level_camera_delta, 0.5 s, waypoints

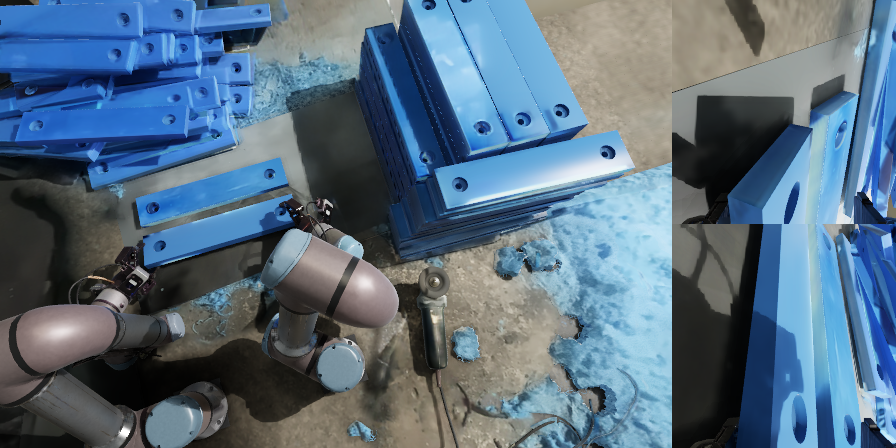R -159 1212 391, -64 55 53, -19 -79 59, 88. L -570 1210 262, 18 55 81, -18 -79 58, 88. Camera 1265, 0 96 29, 100 0 0

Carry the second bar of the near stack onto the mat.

R507485478500500500500 L508486479499500500500
